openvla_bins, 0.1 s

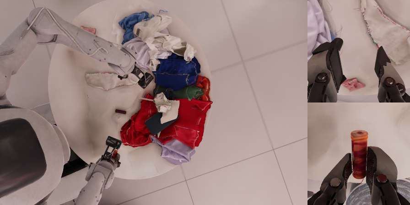R -194 262 1492, 9 -16 98, 93 37 -3, 18. L -120 -139 1443, 1 9 100, -63 77 -7, 38. Camera 1575, 0 -8 -100

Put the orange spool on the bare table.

127 130 137 128 128 127 0 137 136 126 124 130 134 104
